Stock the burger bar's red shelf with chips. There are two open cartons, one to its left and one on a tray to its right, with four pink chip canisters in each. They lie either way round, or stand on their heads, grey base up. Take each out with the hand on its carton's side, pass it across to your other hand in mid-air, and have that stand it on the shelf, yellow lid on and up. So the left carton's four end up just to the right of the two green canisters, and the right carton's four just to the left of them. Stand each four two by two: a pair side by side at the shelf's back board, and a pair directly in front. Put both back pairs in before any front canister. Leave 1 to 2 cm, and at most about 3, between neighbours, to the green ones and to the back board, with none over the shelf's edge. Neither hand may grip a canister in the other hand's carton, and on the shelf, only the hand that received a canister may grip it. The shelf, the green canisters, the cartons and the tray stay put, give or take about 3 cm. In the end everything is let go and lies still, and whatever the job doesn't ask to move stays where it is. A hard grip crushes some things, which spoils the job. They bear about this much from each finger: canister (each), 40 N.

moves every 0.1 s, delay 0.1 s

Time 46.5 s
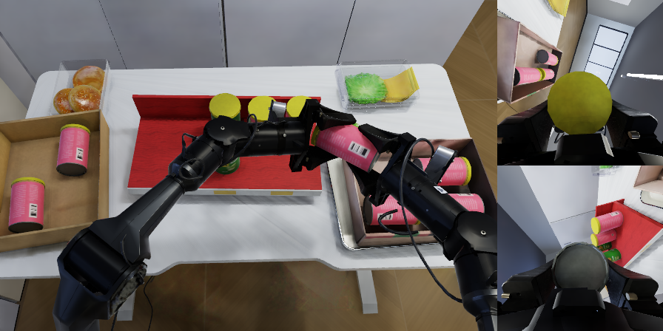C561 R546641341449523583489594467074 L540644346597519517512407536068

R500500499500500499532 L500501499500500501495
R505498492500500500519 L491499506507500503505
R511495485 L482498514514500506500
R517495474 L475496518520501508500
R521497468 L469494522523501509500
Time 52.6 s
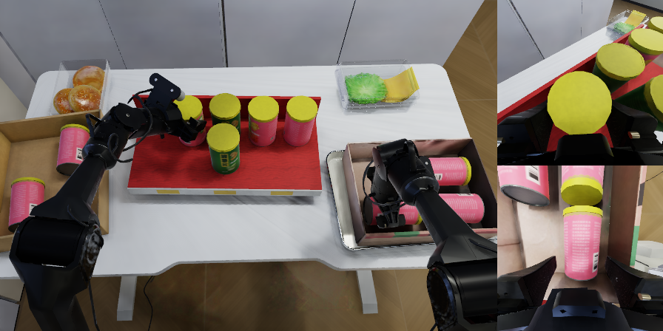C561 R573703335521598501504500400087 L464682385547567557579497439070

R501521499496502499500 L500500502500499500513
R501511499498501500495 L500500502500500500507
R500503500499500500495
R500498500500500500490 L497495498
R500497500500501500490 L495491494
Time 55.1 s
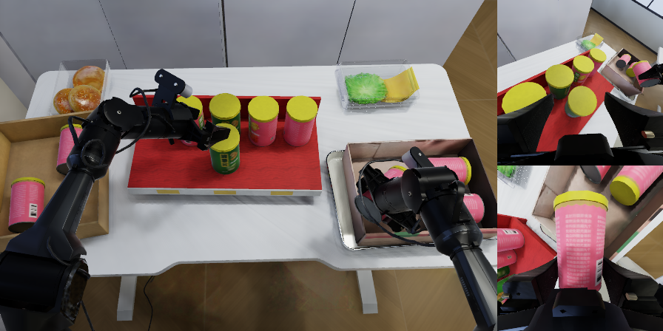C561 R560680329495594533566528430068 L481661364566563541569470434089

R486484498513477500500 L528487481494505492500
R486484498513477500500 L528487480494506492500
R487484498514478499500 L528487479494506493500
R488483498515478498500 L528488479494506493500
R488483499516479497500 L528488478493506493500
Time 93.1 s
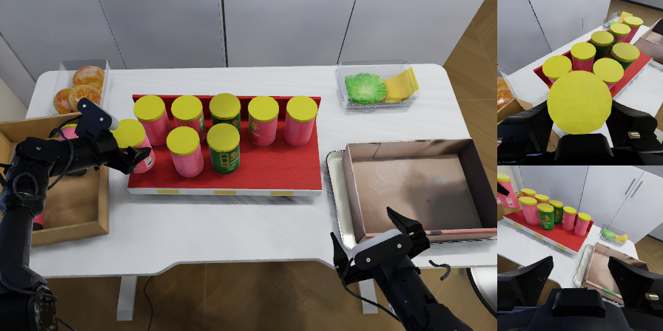C561 R545657309478545587590474536099 L439669358545567559579501439068

L503517502
L503516501
L503514501
L503514501
L503514501
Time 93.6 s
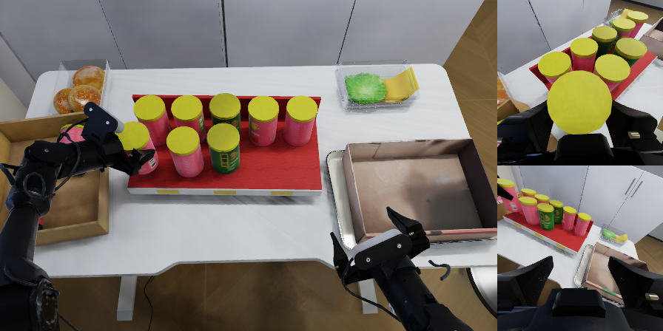C561 R545657309478545587590474536099 L439673360545567559579501439068

L503513500
L502510499
L501508498
L501506498
L501506498498498499500
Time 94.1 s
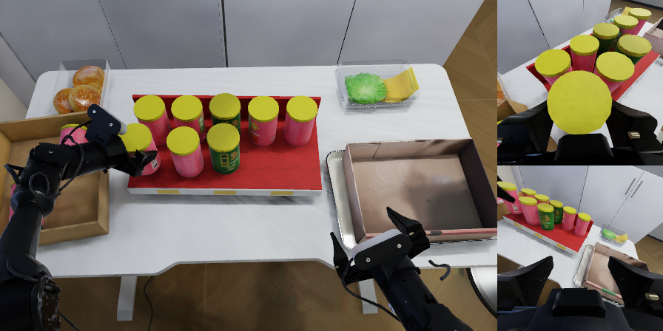C561 R545657309478545587590474536099 L440675360545567559579501439068

L501506498498498499500
L501506498498499498500
L501504498
L501502499
L501501499
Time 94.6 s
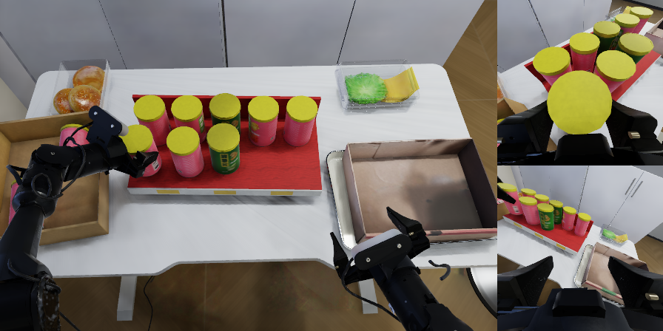C561 R545657309478545587590474536099 L440676360545567559579500439068

L501501499
hold
L503504503
L506507508499500499500
L506509509
L505508510
L502504509
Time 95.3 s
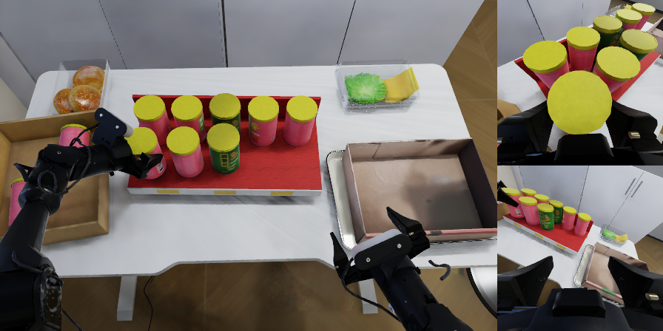C561 R545657309478545587590474536099 L442681361547568557579496439068

L501502507
L500500506
L500501504
L499500503501500500514
L499500502501500500513
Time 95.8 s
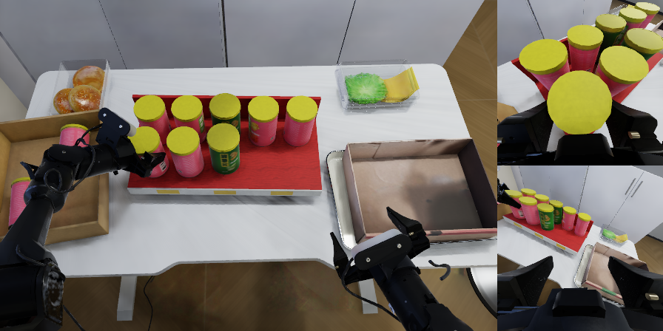C561 R545657309478545587590474536099 L443682363547567558580496440077

L499500502501500501507
hold
L495495496
L490488491
L486480483
L482473477
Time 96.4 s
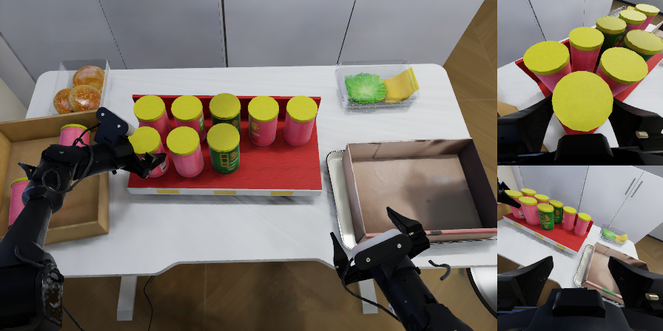C561 R545657309478545587590474536099 L441679362546566559580498440080

L477476475497499501500
L473481476494497501500
L467491480490493502514
L463496484489491504514
L460501486487489504506
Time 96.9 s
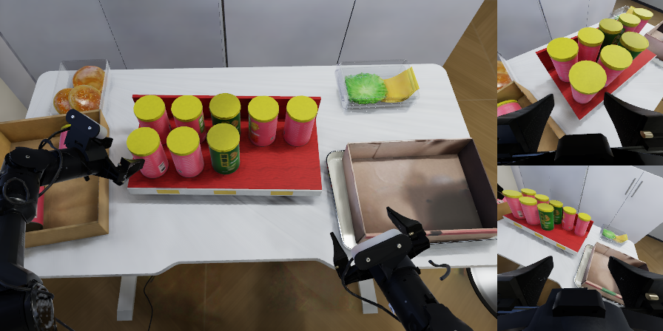C561 R545657309478545587590474536099 L429674354542572555584493446093

L459503486487488505500
L458504487487486505500
L458507487486486505500
L457508486486485504500
L457507485487485504500
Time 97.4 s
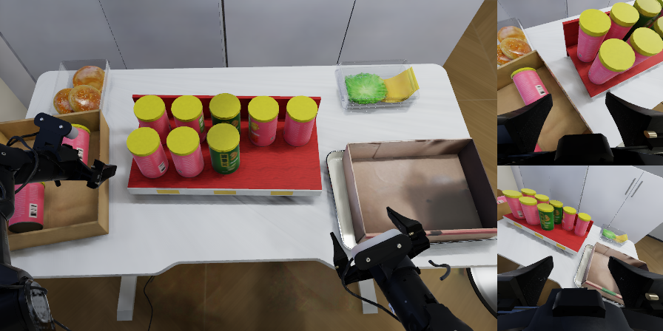C561 R545657309478545587590474536099 L413676349527583548593490464093

L457506484487484505500
L457506483488484505500
L457505482488483505500
L457504482488483505500
L458503481489483506500
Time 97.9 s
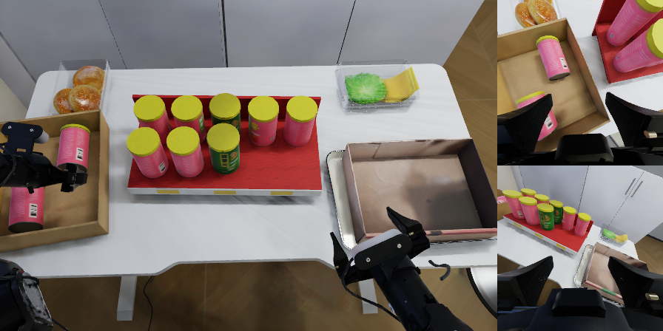C561 R545657309478545587590474536099 L396679343513592538599491488093

L458503479489483506500
L458502478490482506500
L458502478490482507500
L470500484493487505500
L474500485494489505500
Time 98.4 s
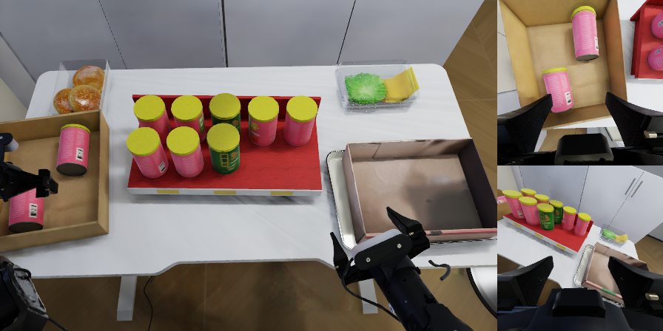C561 R545657309478545587590475536099 L381681335498597526599499512093

L476500486495490504500
L475501486495490504500
L479500488495492504500
L485503491497494503500
L490506494498496502500
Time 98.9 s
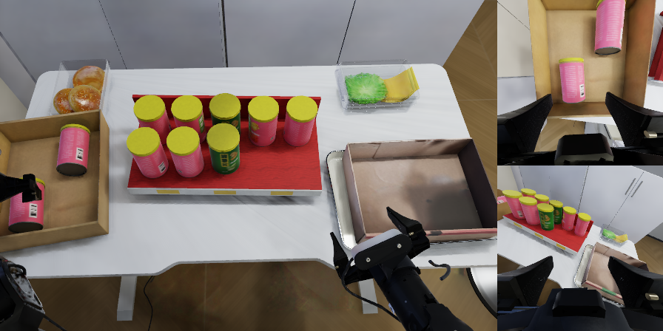C561 R545657309478545587590475536099 L375682331493598521598503522093

L492508496499497502500
L492510497499498502500
L492510497499498502500
L492510497499498502500
L492509496499498502500
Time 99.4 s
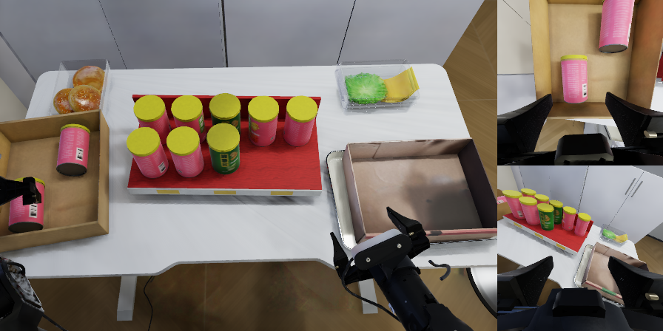C561 R545657309478545587590475536099 L374685330492598520597503523093

L492507497
L493504497
L494502497
L494501497
L494501498
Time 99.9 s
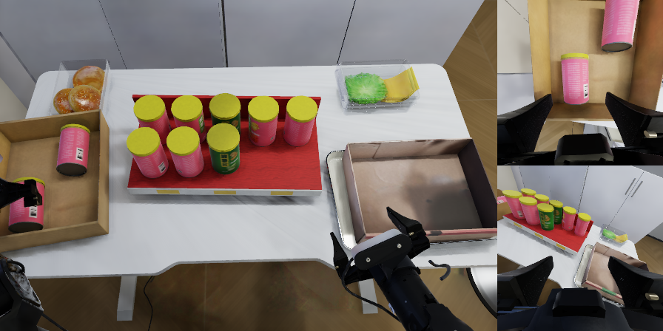C561 R545657309478545587590475536099 L373686330492598519597503524093

L494501498
L495500498
L497500499
hold
hold
hold
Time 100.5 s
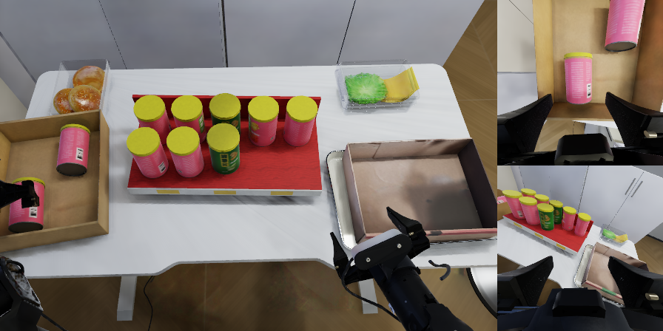C561 R545657309478545587590475536099 L372686330491598519597505525093

R496503499495500499500 L500510500
R492506498490501498500 L499519501
R487508497486500497500 L498530501
R486509496484500497500 L497536502501500501500
R484509495484500498500 L498537502
R482509495483499498500 L498535503
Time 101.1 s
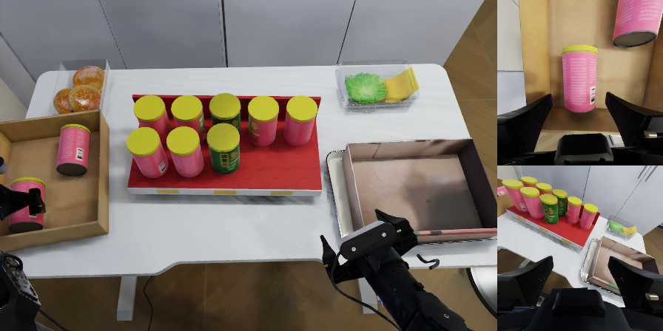C561 R539659308479560577589480540099 L371698329490598518596505526093

R480509495483498499500 L499527503501501500495
R478508495483498500500 L500520504501501500495
R475507494484497501500 L502510503501501500490
R474506494484496502500 L502503503501501500490
R473505495484496503495 L503498503501502499490
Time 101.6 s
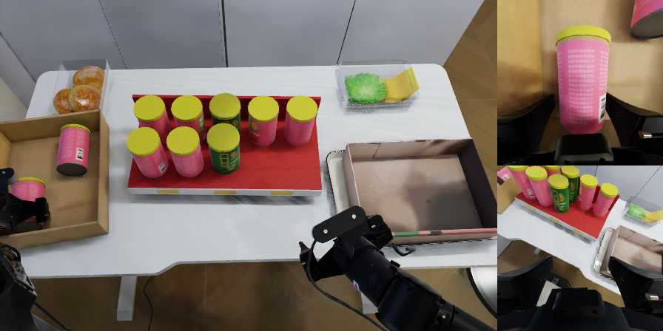C561 R529662306476576560588490547099 L370706329489598519596506527081

R471504496484495504495 L504497503501502499490
R470502497486495504493 L503497503501501499490
R470501498487495505495 L503497502500501499490
R471499499488495506500 L503488502500501500490
R471498500488494507500 L503480502500501499490
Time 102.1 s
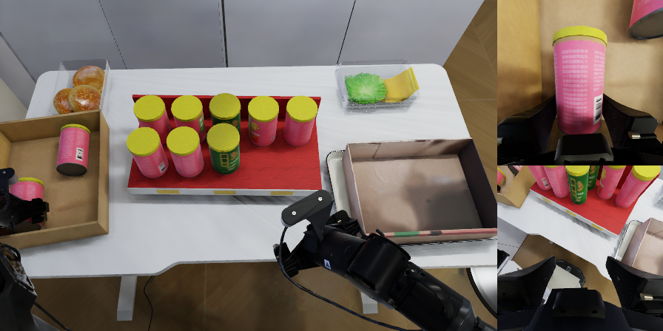C561 R517664305469586541585505552090 L370706329489598519596505526068

R470497501489494508500 L502466503501501500495
R470496502490494508500 L501455503501501500495
R470494503491495509500 L504450504502502501495
R471493505491495509500 L507449504503502501505
R471492506492495510500 L519458508506506500500
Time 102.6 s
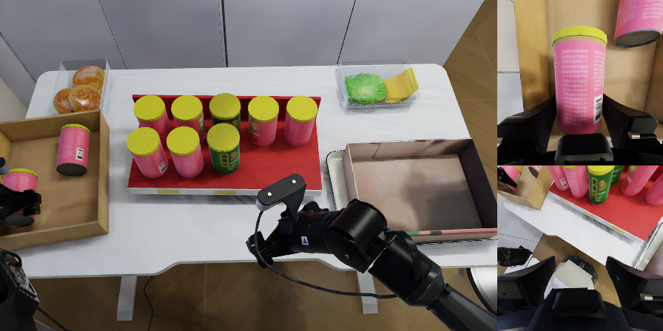C561 R504662307457587526580522556090 L371693330491598519597505525068

R472491507492494510500 L530465513508510500500
R472490508493494510500 L538471516510513500500
R473490509494495511500 L544474518511515499500
R474489510495495511500 L545478516511515499500
R474488511495495512500 L545479515512514499500
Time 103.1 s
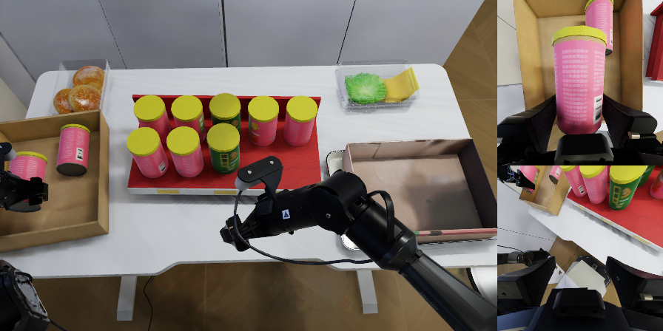C561 R493660310445582514572539558090 L384683334495595530599502512068

R475486512496496512500 L545479514513514499500
R475486513496496513500 L545478513513514500500
R476485515497496513500 L545478512513515500500
R477485516498496513500 L546478510514515500500
R479484517498496513500 L546478508514514499500
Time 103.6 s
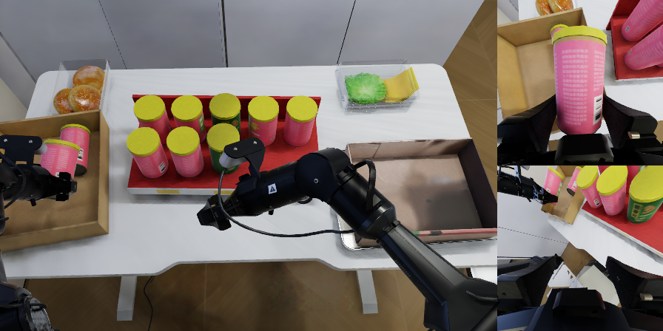C561 R482655316432573506562553558090 L401677338503590544600500493068

R480483517498496514500 L546478506514514499500
R481482518499497514500 L546478504515514499500
R482482519500497514500 L547479502515514499500
R483482520500498514500 L547479500515514499500
R485481521500498514500 L546479498515513499500
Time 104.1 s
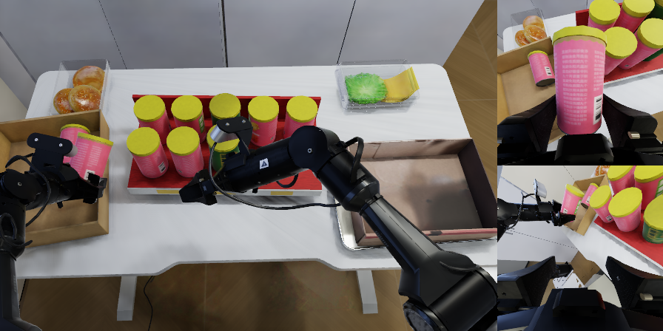C561 R474650324420560501549565558090 L419672339514581556597501475068

R486481522501498515500 L545478496516513498500
R487481523502498515500 L545478493516513498500
R492485515502499511500 L531482496512509499500
R492488512501499508500 L528483494511508499500
R491490510501500507500 L526484493511508499500
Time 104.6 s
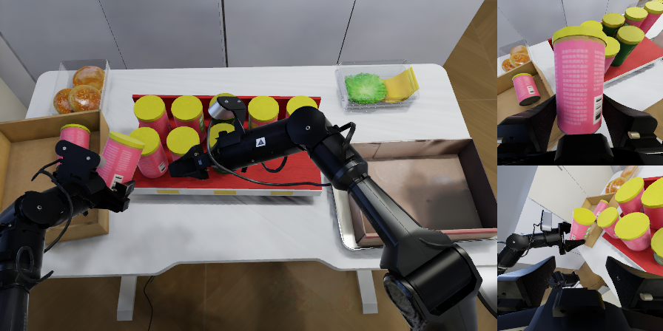C561 R469646332412547500538571559090 L433667336524572565592504462068

R490490511502500507500 L528485492511508498500
R494492508502500506500 L520487495509506498500
R494494505502500504500 L517487496508505498500
R494495504502501503500 L515487495508504499500
R493496503502501502500 L516488495507504499500
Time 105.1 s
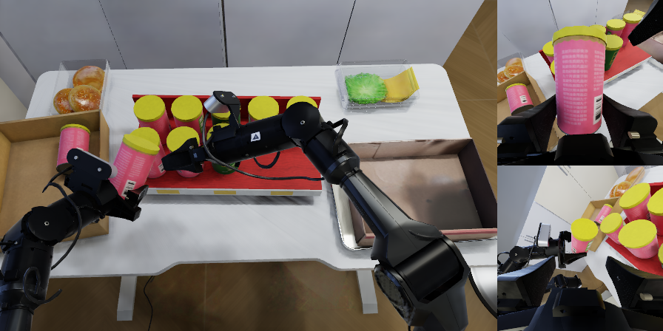C561 R466646335410543499534573559090 L441665333530566569589506456068

R493496503502501502500 L514489495507504499500
R493496502502501502500 L513489496506504499500
R494496502502501502500 L512489496506504499500
R494496503502502502500 L512489496506503499500
R494496503501501502500 L512489496506503499500
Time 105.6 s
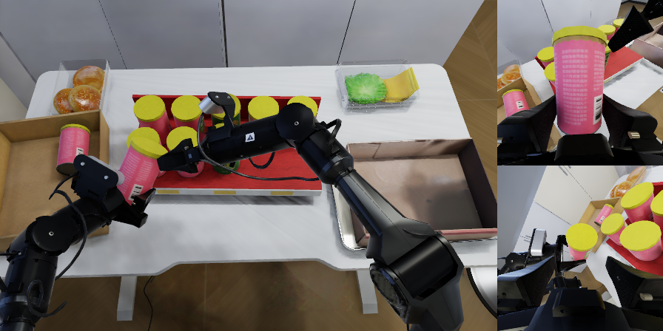C561 R464647335410543499534573559090 L445664331533562571588508452068

R496495503501501502500 L509490497505502499500
R498495502 L506490498504502499500
R499494502 L505491499504501499500
R499494502501501502500 L504492500503501499500
R499494501 L504492500503501499500
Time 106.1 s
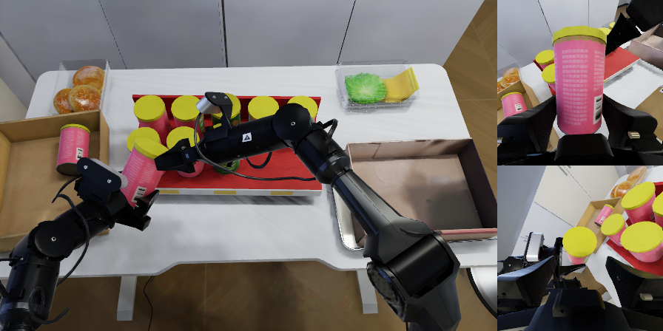C561 R463647335409543499534573559090 L446663331534561572587509452068

R499494501 L504492500503501499500
R500495501 L503493500503501499500
R500495501 L502495500
R500496500 L501497500
R500497500
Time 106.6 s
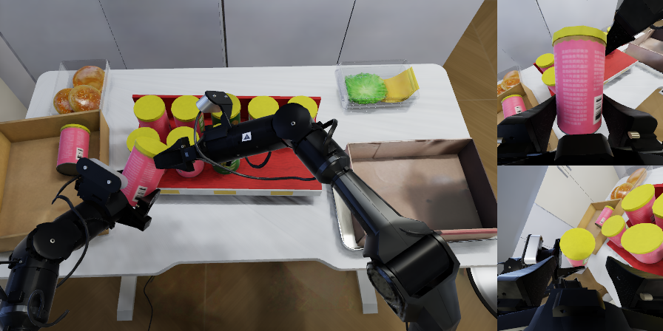C561 R463646335409541500533574559090 L447661330535559573587509451068

R500498500
R501498500
R501498499
hold
hold
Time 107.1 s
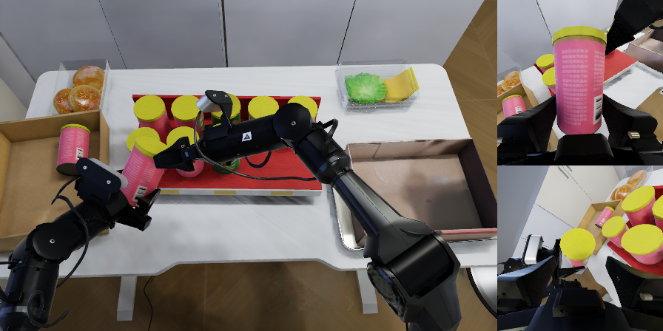C561 R463646335409541500533573560090 L447661330535558573587509451068

hold
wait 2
R492504500500501501500
R484505499
R475509498500502501500
R468513498500502501500
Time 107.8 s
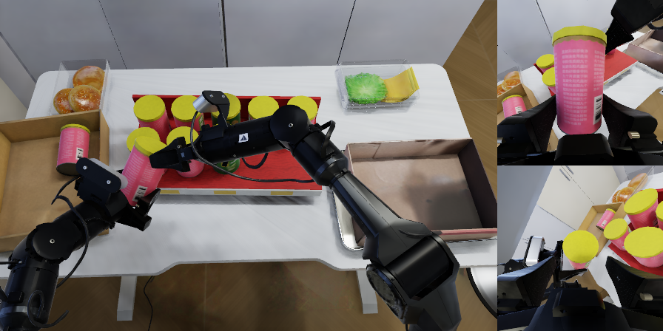C561 R458646334408540502533573560090 L447661330535558573587509451068

R469514500
R473512501
R481509502499501501495
R486507502499501500495
R491505502499501500490
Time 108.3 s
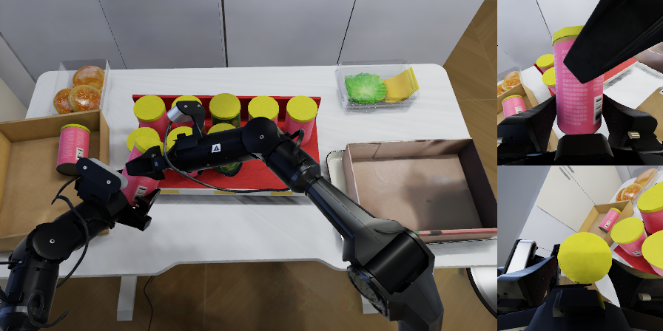C561 R449650334408539503532573560086 L447661330535558573587509451068

R495504502499500500490
R497504502499500500490
R498503500499500500490
R498502500500499500490
R497502498500499500490
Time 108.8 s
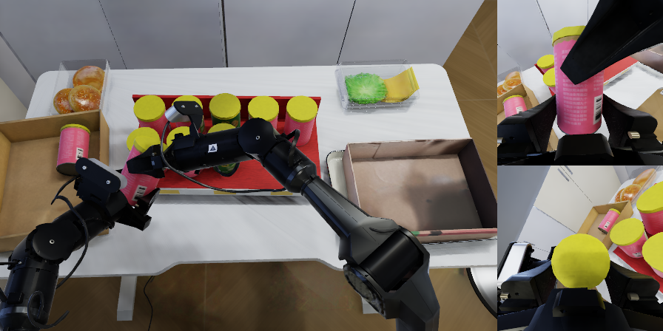C561 R449650335408539504533573560069 L447661331535558574587510451068

R498501498500499500490
R498501498499499500495
R498501498500499500495 L501501499499501500532
R498501498500499500495 L501501499499501500532
R500500499500500500505 L497495493499501500519
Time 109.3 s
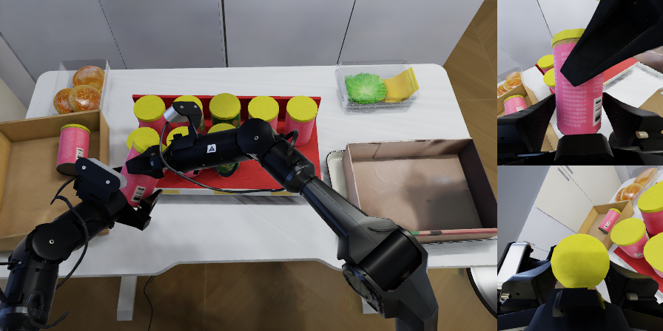C561 R448651334408539503533573560069 L447661330535558573587509451098

R502498501 L493489486
R511496503501501499500 L489481477
R519495504 L486477471
R530496506503503496500 L481479481496498501500
R538498508505505494500 L476483494491496500500
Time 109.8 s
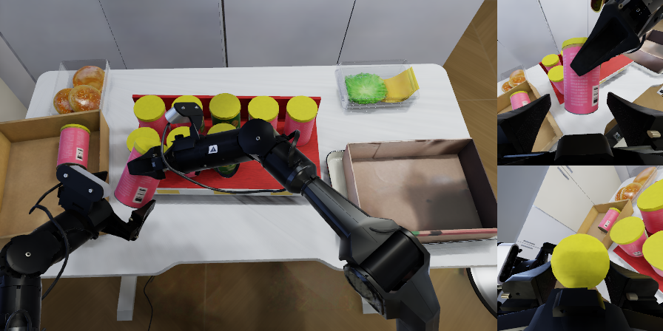C561 R453650335409540505535572560069 L441653323534559573587509452099

R542501510507506491500 L471490509487492499495
R543505511509507490500 L467498519485490499495
R544508512510507489500 L466506525484488499491
R544510513510508488500 L465509527484488499493
R544510514511509488500 L466511527485488499500
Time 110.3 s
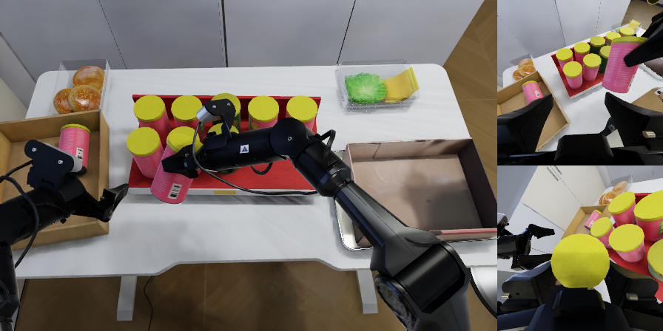C561 R467652337415550514547562564069 L430651330527570566592501462088

R544510514511510488500 L466512527486488500500
R544510514512510488500 L466514527487488500500
R544509514512509488500 L467514527487488501500
R544509513513509488500 L468516526488488501500
R545509513513508487500 L468518526488488501500
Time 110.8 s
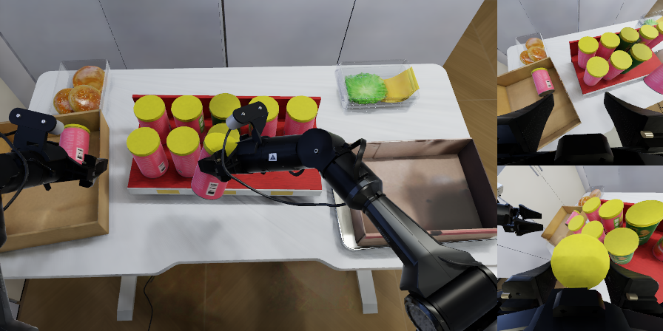C561 R485657341427561531563542565069 L415657344516582555598494479088

R545509512513508487500 L469519525489488501500
R546508511513508487500 L470520525489488502500
R546509511513508487500 L471521524490488502500
R546509511514507487500 L471522524490489503500
R544510514515507486500 L471524523491489503500
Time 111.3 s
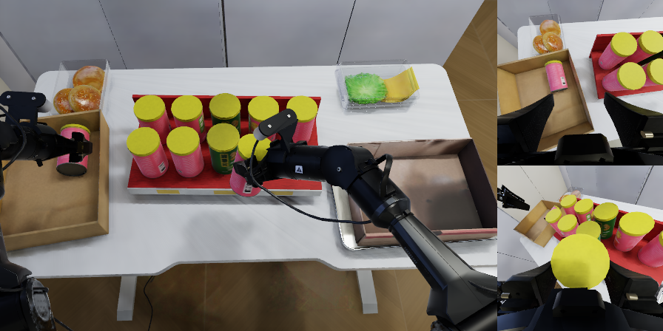C561 R501661343440566545573522565069 L404664354508588547600494494088

R543511515515506485500 L472525523491489503500
R527515522512505488500 L472526522491489503500
R513517527510504492500 L473526521491489503500
R504512522507503496500 L482518512494492503500
R498514521504502497500 L484518510494493503500
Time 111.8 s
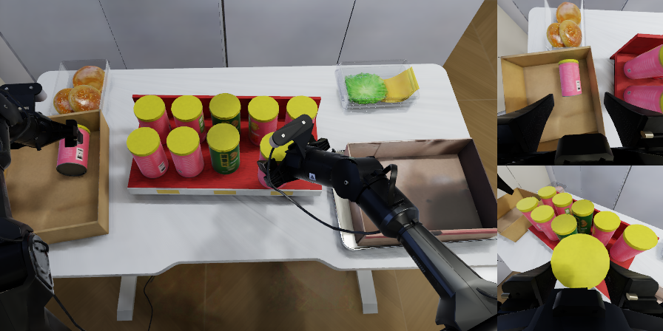C561 R509667350451567556578504563069 L394674363499593537600497509088

R494515519503501498500 L485517510495494503500
R492514519503501499500 L485517511495494503500
R494508516504501499500 L489514506496495502500
R494504514503501500500 L493513503496497501500
R495503513503501500500 L495512501496498501500
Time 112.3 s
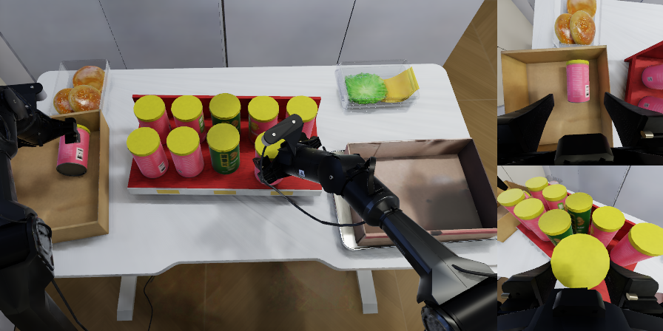C561 R507674354453568556578502563069 L389680367495594532599500516088

R495503512503501500500 L496512501496499501500
R496503511503501501500 L497512500496499500500
R496502511503501501500 L497511500497499500500
R497502511503501500500 L497510500497499501500
R497502511503502500500 L498510500497499501500
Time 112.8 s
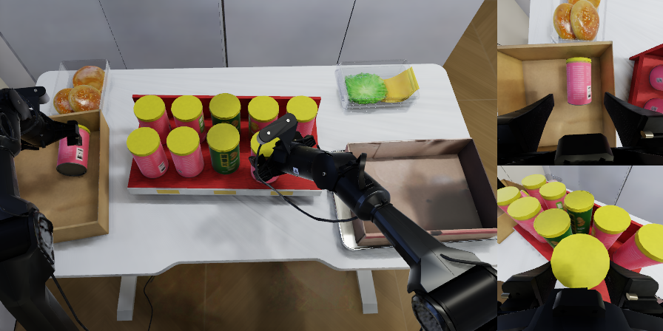C561 R504677357453568556578502563069 L389685367496596529599499516088

R497501510503502500500 L498509500497499501500
R499499508503501500500 L498506500
R501497507503501500500 L498503500
R501496506503501500500 L498501500
R502497506503501500500 L498501500
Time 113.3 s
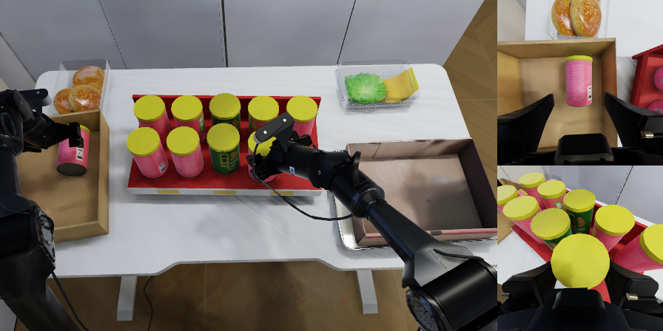C561 R504677358453568556578502563069 L389686367496596527599500517088

R502497506503502500500 L498501500
R502498505503501500500
R501499503
hold
hold
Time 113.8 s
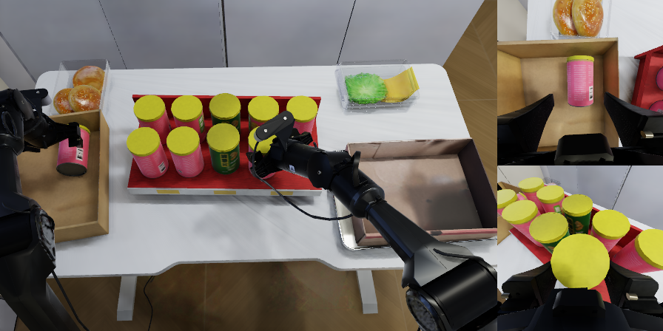C561 R504676359453566559578501562069 L388687367495596526599501517088

hold
hold
R499504505501500500500 L500510500500500498500
R497507510 L501519499500501496500
R497508510502501500500 L501531500499501495500
R497506508 L502539501499501494500
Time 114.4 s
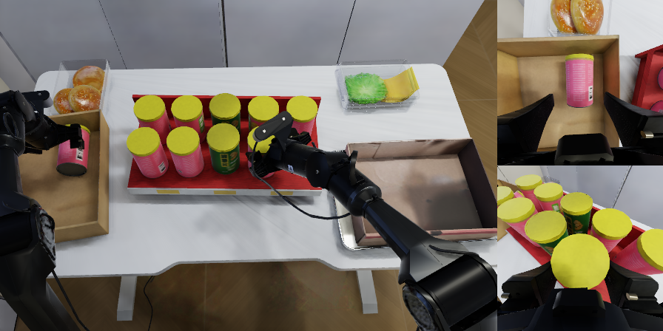C561 R503679361454566559578500562069 L389691367497597525599498516088

R498503505 L500540501498500496500
R499502502 L499538501498500497500
R499502500500500501514 L499530501
R499502499500500501513 L499524501499501498500
R500503499499500501507 L500513501500501499495
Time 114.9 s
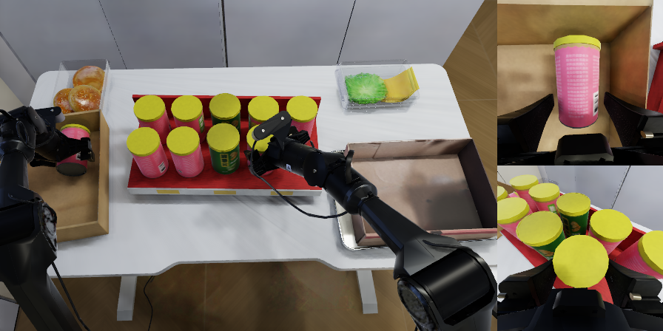C561 R503679363453564561579499562081 L390705367502598521599495516087

R500504498 L500506501501500499495
R503500494 L499500501501500500490
R505496491 L500499501501500500490
R508489487 L500499501501500500490
R510483484 L500499501501500500490
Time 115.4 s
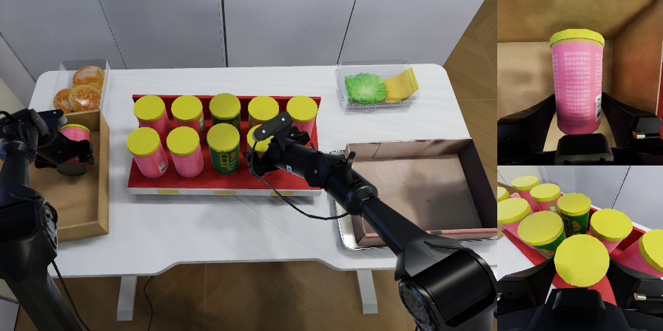C561 R503678361453564561579499562081 L389706367502598520599495516072

R512480482 L500490500502500500490
R513479481 L500482500502500500490
R513479482 L501470499503500500495
R513479482 L501457498504500501495
R509479482496499501509 L500450497507499502495
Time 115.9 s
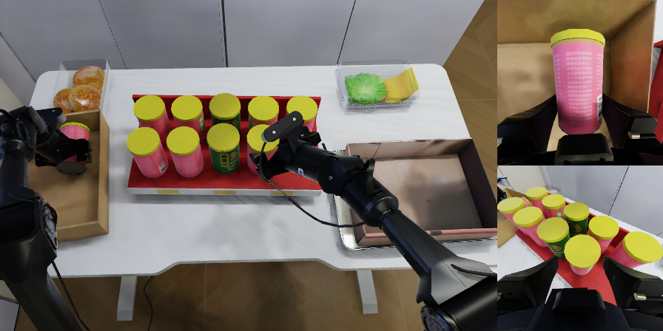C561 R508669355452563561579499562081 L390701366502598521599494516068

R505479481494499503509 L499449495508499503505
R494481482491498506500 L499450493510499504500
R486480485489497509500 L500451491512499504500
R479482487488497511500 L508456487512501503500
R475485487487496512500 L514461485512503503500
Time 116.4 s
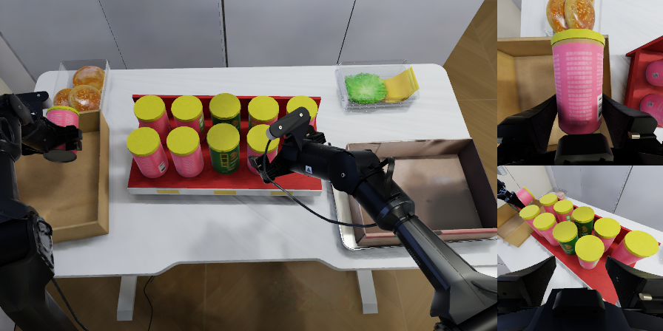C561 R505661350446565553576511563089 L392682363498595531599497515068

R473489488486496511500 L520466485512506502500
R472492488486495511500 L525469485512508501500
R471491488487494511500 L529472485512510500500
R470490488487493511500 L532474484512511499500
R470489487488492511500 L533476483511511499500
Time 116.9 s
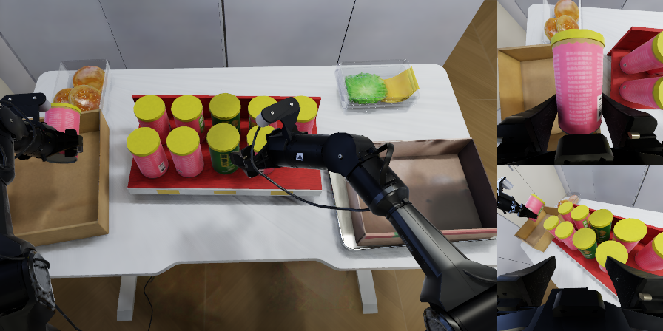C561 R495657347434563540570533563089 L401671355501590543600496505068

R470488486488492511500 L533477482511511500500
R470487485489492511500 L534480482511512500500
R471487485489492511500 L535482482512513500500
R472486485489491511500 L536484483513513499500
R472485484489491511500 L537485484513513499500
